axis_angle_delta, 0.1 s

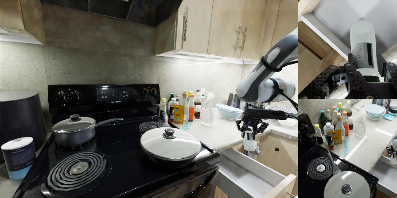R 470 -265 53, 4 -8 -100, 69 72 -3, 40. Camera 165 467 365, 89 -42 -20, -42 -91 2

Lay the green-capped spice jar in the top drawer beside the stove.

position: -3.3 4.4 -0.3; rotation: 0.75 0.66 0.01 9.9; gripper: 0.0
